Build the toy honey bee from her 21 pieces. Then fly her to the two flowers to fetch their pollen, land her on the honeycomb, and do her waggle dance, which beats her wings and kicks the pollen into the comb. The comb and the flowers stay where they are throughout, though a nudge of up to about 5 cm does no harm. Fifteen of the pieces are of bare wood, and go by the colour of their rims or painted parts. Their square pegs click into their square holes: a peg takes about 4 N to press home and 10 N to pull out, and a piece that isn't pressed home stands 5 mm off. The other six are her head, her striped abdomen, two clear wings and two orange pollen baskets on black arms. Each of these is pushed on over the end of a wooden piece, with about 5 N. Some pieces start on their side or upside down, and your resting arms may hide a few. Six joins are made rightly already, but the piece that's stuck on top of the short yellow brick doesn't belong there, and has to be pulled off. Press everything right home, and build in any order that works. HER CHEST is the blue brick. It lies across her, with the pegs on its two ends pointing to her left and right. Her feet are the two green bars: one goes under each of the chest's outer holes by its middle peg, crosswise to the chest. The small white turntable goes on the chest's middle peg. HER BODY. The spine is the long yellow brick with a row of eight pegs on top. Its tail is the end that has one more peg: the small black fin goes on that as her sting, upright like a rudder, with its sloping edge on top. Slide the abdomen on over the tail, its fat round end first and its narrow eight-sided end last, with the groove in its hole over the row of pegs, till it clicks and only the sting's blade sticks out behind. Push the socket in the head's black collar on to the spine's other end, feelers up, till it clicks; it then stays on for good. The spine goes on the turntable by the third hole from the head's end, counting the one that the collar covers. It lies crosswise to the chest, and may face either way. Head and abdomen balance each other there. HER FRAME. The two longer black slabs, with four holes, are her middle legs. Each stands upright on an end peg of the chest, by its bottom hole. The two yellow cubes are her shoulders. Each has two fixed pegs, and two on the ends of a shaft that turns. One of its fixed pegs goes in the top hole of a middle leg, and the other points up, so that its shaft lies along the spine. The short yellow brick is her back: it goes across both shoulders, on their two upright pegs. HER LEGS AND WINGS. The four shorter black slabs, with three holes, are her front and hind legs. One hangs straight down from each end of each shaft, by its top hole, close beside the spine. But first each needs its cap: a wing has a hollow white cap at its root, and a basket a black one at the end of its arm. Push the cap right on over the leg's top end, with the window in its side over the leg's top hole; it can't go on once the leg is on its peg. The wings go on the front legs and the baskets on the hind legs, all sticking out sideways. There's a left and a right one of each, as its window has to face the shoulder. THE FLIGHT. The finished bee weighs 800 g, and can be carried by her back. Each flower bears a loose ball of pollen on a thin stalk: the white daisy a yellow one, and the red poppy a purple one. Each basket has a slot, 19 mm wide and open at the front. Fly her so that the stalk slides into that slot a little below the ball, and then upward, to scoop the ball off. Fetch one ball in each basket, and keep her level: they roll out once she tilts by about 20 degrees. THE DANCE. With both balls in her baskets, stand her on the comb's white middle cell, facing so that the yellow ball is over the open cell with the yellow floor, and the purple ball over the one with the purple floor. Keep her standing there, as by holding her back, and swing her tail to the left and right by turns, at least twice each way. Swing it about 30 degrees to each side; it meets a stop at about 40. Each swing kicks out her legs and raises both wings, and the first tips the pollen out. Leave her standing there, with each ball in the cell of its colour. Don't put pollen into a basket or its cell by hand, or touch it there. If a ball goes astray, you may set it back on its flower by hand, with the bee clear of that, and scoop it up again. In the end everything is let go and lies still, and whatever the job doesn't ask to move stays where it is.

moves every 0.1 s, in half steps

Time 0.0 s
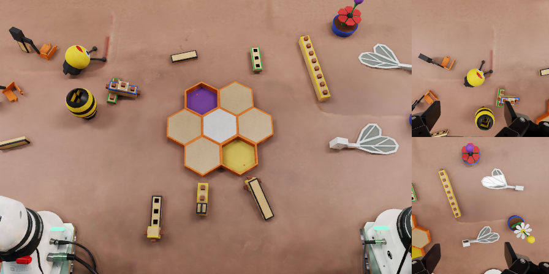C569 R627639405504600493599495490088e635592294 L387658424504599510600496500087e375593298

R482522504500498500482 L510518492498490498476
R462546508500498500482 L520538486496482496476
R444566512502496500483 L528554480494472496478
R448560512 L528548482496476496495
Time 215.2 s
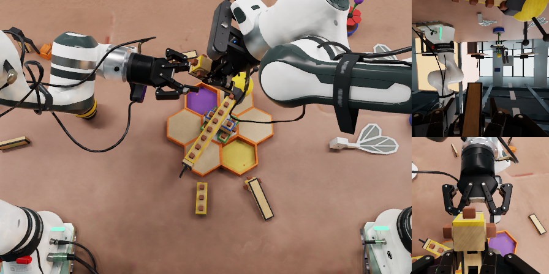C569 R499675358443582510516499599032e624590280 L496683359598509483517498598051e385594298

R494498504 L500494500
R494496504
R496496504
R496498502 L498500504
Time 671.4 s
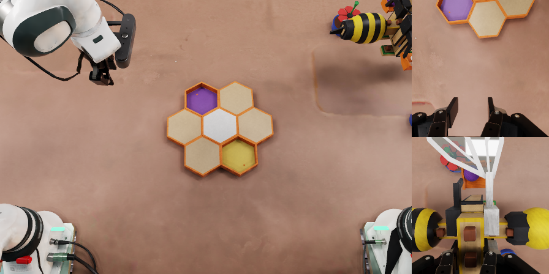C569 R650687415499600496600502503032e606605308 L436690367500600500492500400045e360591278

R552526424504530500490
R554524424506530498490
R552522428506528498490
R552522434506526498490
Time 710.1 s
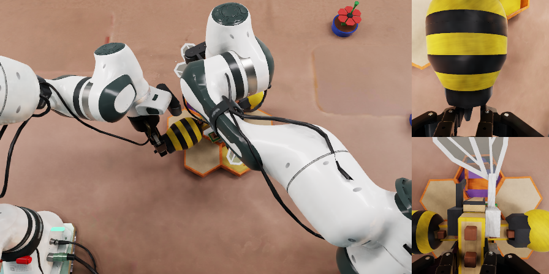C569 R507714358497600499586503550032e571626258 L465735329522590463546457423026e390593290

R510516492
R510516492
R510516492
R510516492
R510512490 L496494502500500500514
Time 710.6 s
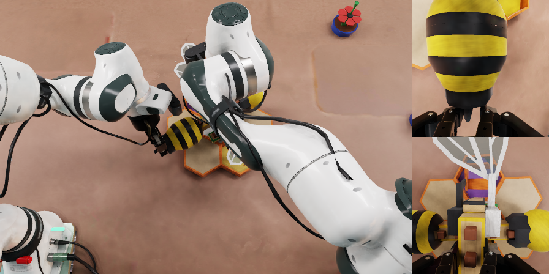C569 R507714358497600499586503550032e571626258 L465735329522590463546457423026e391593290

R512508488 L496486504500500500514
R512504486 L490466512500500500513
R514500484 L486448520
R514500484498498496514 L478430526
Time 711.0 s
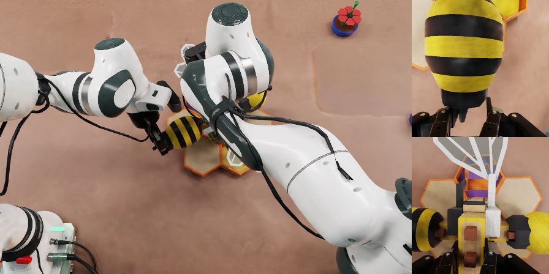C569 R507714358497600499586503550032e571626258 L465732331522590461546455423040e389593290

R514500484498498496514 L474414530
R514488484498498496514 L458408536508498502500
R514476486498498496509 L444410540512496506500
R514462488 L430416540512496508500
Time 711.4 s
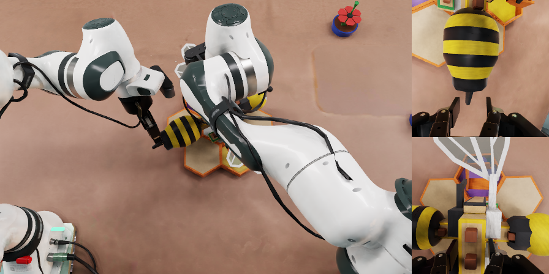C569 R507714358497600499586503550046e571626258 L461722337522590463545457422040e383591287

R514460488 L440438526510496506500
R514450486 L438444524510496508500
R514444482 L434446526512496508500
R516438480496498496500 L426442530512496510500
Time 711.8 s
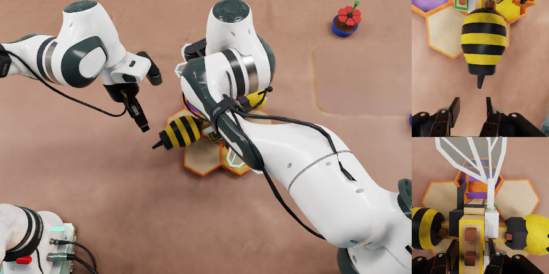C569 R507711359496600500586503550046e571625257 L454715342521592466546460421040e376590284

R516446478496498496500 L440450522510496508500
R522444478496500496500 L436444524510496508500
R528444478494500494500 L434442528512496508500
R534440478494500494500 L426436534514496510500
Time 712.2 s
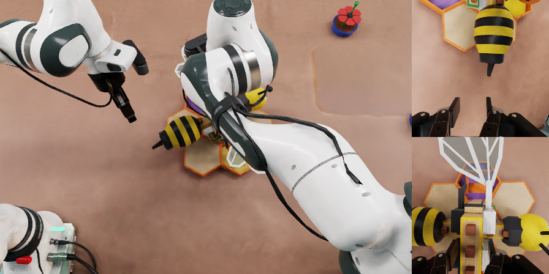C569 R508706360497600502586502551046e572625256 L445707347518593469546464419040e369590280

R530448478492500496500 L442448526512496508500
R548448480492500496500 L440444528512496508500
R566450482492500496500 L436444530512496510500
R584450484492500496500 L428438536514496512500
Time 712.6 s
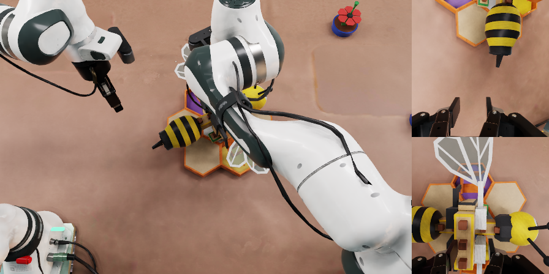C569 R511702361498600503587501550046e573624256 L439701351517594472547467418040e365590277

R576460478490498498500 L442450528512496510500
R586464476488498498500 L460464516510496508500
R596466478488498498500 L476480504508496506500
R606466480488498498500 L484490500506496506500
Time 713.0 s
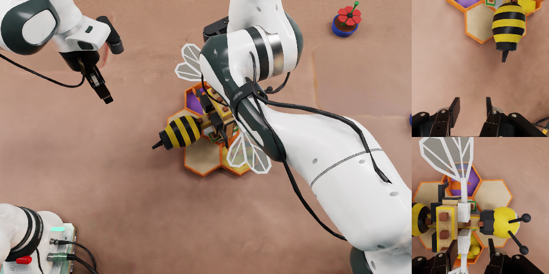C569 R520697363498600504587500550046e575621255 L433695355516595474547470417040e362590275

R614464480488498500500 L486494500506496506500
R616466480488498500500 L486494500506496506500
R614470478488498500500 L490494498506496504500
R612472478488498498500 L494494494
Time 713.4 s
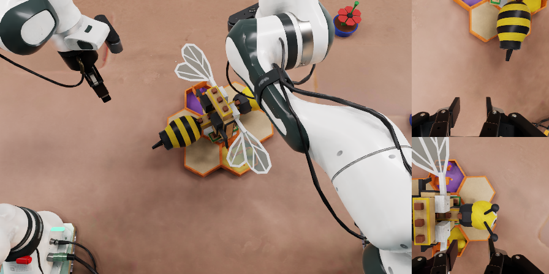C569 R535691367498600505587499549046e579617252 L431695356514596476549473417040e362590275

R610476476488498498500e560444494 L498496492
R604478476486496498500e558448496 L500502490
R582488472486496500500 L502504492
R570492474486496500500 L504506496
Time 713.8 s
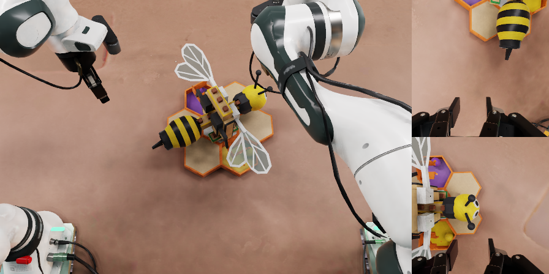C569 R546687368499600505587499550046e583614250 L431694354514596477550473418040e360591273

R564496474486498500500 L504504502
R562496474488498498500 L504504504
R556496474488498498500 L504502506
R552498472486496498500 L504502506
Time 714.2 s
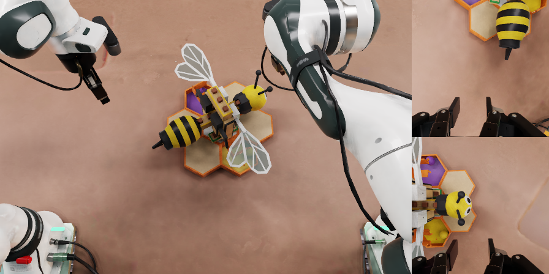C569 R553686369498600505587499549046e584613250 L431695354514596477550473417040e360591273

R546500470486496498500 L504502504
R544502470486496498500 L502502502
R542502470486498498500
R540502470486498498500
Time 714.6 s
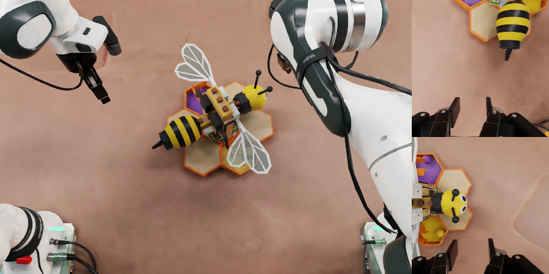C569 R556685370498600505587499550046e585612250 L431695354514596478550473417040e360591273

R538502470486498498500
R534504470486498498500
R528506468486496498500
R526506468486496500500
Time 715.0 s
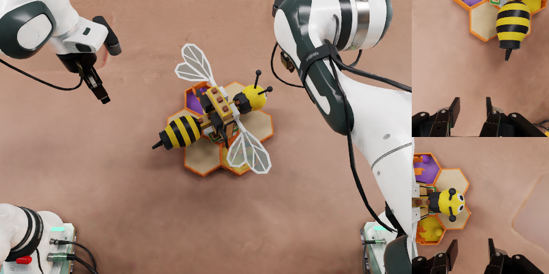C569 R558684370499600505587499549046e585612250 L431695354514596478550473417040e360591273

R524508466486496500500
R524506468486498500500
R522508468486498498500
R516506472488498500500
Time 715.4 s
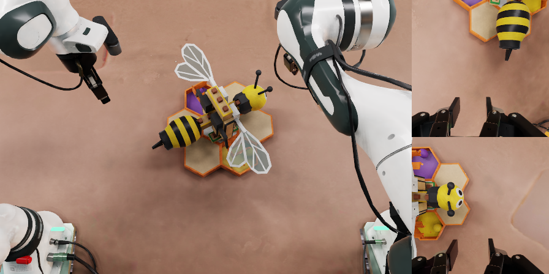C569 R560684368500600502586499550046e587611250 L431695354514596478550473417040e360591273

R508504482492498502500
R504502490
hold
hold
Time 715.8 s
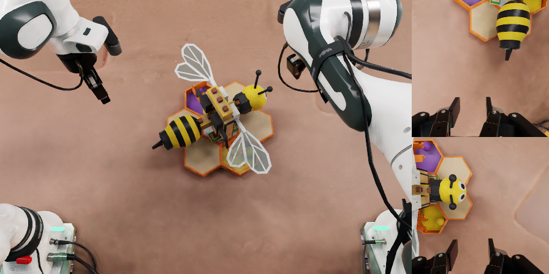C569 R561685365498600498586503551046e590608250 L431695354514596477550473417040e360591273

R498498504
R498498504
R498498504
R500498506
R500498506
R500498506
R500498506
R500498506
R500498506
R500498506
R502500504
hold
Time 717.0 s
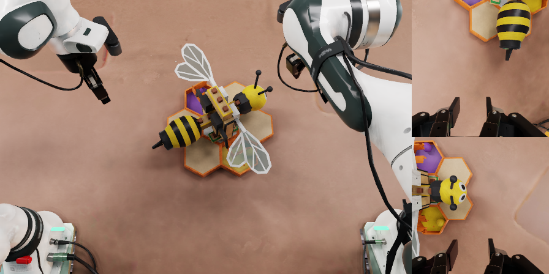C569 R561685366498600499586502551046e590608250 L431695354514596477550474417040e360591273

hold
hold
hold
hold
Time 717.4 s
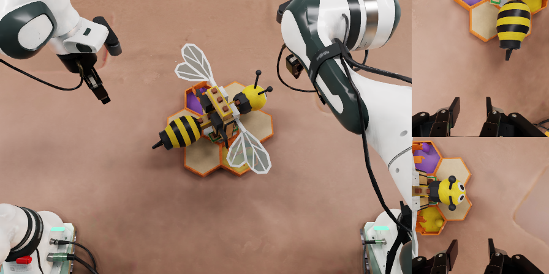C569 R561685366499600500586501551046e589609250 L431695354514596477550474417040e360591273

hold
hold
hold
hold
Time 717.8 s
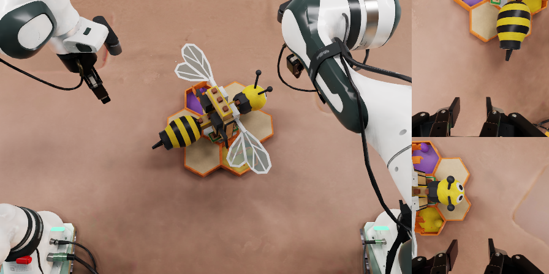C569 R561685366499600500586501551046e589609250 L431695354514596478550474417040e360591273

hold
hold
hold
hold
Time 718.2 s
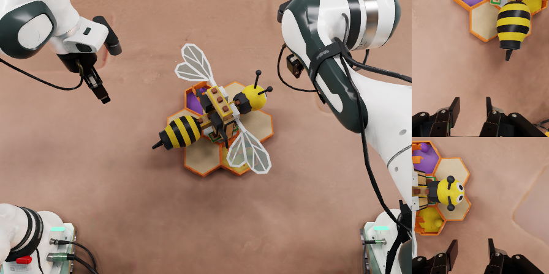C569 R561685366499600500586501551046e589609250 L431695354514596478550474417040e360591273

hold
hold
hold
hold
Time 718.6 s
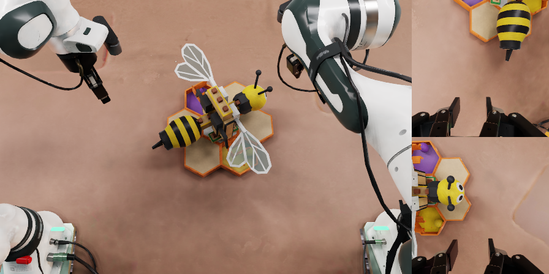C569 R561685366499600500586501551046e589609250 L431695354514596478550474417040e360591273

hold
hold
hold
hold
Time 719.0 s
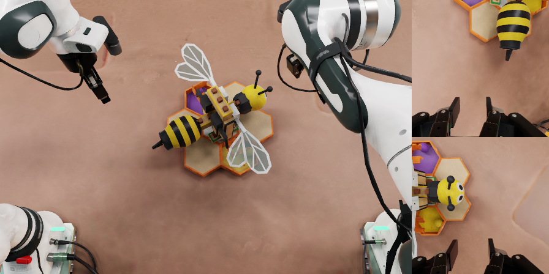C569 R561685366499600500586501551046e589609250 L431695354514596478550474417040e360591273

done
